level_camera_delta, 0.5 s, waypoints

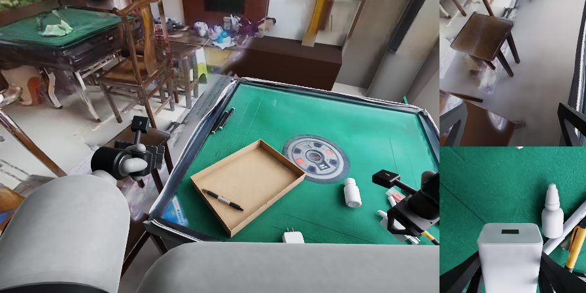R 442 530 239, 1 100 2, 88 -2 47, 47. L -245 501 465, -13 66 74, 98 20 -1, 89. Base. Camera 605, -1 72 70, 100 1 0

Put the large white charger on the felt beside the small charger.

R392503466496436502455 L500500500 B500500500
